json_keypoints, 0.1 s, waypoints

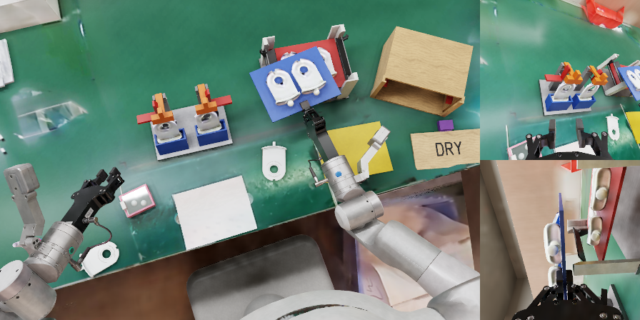R 447 -213 133, 100 8 -1, -1 0 -100, 4. L 411 226 225, 67 -52 -52, -26 -83 49, 27. Camera 173 37 1036, 22 -8 -97, -33 -94 0
{"right": {"points": [326.9, -221.8, 134.6, 446.7, -212.6, 145.5, 446.4, -212.7, 121.4]}, "left": {"points": [330.5, 288.4, 287.5, 405.5, 206.5, 236.2, 417.5, 245.4, 213.1]}}

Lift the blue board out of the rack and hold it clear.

{"right": {"points": [306.3, -203.0, 143.0, 425.7, -190.7, 152.7, 425.6, -190.8, 132.7]}, "left": {"points": [320.3, 279.2, 282.9, 393.9, 193.3, 236.6, 404.8, 229.2, 210.2]}}
